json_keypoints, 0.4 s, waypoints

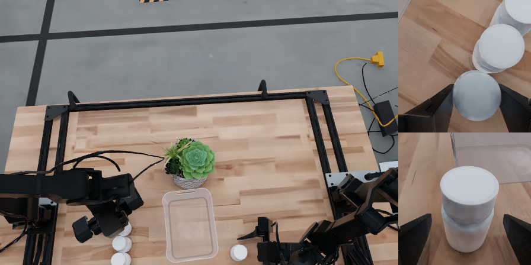R -140 -128 30, 10 87 -48, 99 -10 1, 66. L -47 213 67, -36 -20 -91, -50 87 1, 37. Camera -170 -5 962, 40 -3 -91, -7 -100 0
{"right": {"points": [-151.1, -233.2, 86.7, -182.5, -123.8, 29.1, -96.7, -132.8, 30.0]}, "left": {"points": [-4.0, 237.2, 176.2, -61.6, 238.2, 67.1, -33.2, 188.4, 66.7]}}

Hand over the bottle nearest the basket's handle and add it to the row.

{"right": {"points": [-150.8, -226.8, 80.2, -164.5, -119.4, 22.8, -115.1, -124.3, 23.4]}, "left": {"points": [-5.8, 237.4, 173.4, -68.8, 249.3, 63.9, -28.0, 177.9, 63.6]}}
